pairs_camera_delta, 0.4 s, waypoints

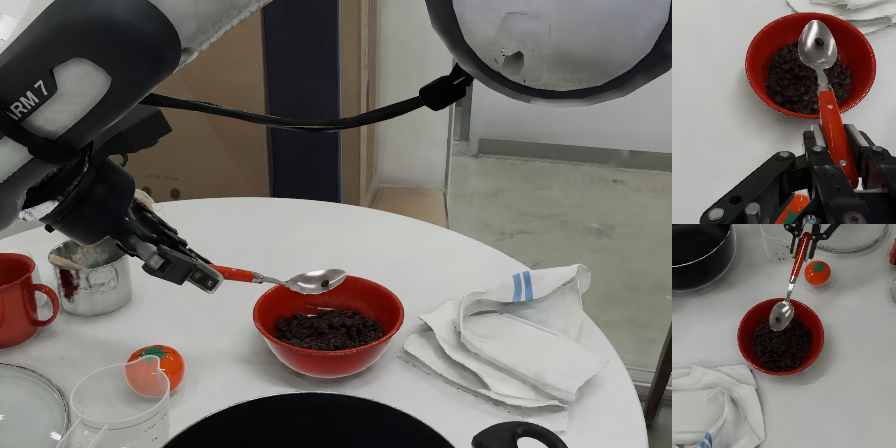R -126 49 724, 63 51 59, 43 40 -81, 16. Camera 485, 0 -91 -42

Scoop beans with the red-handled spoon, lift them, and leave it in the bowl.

position x=+2 y=+4 z=+9 rotation rx=+0.1 ry=+0.1 rz=-0.8 grip=-16
